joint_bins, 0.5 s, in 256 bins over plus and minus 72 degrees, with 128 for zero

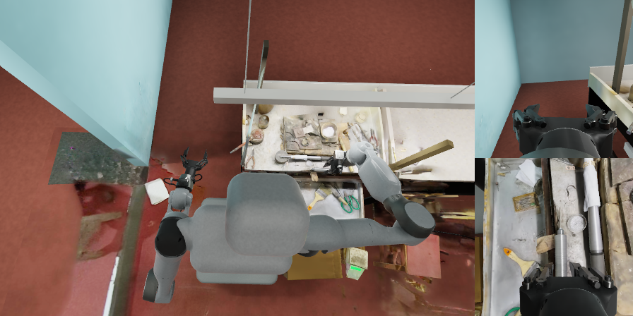R joints 7 4 -64 91 12 -5 -63, 361 -459 16, 1 19 -98, 100 -5 0, 33. L joints 98 -74 -35 -130 -12 18 1, 417 221 147, 95 -13 -27, -14 -99 -2, 89. Camera -19 17 1312, 32 0 -95, 2 -100 1

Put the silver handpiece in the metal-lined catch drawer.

128 128 128 128 128 128 128 0 128 128 128 128 128 128 128 255
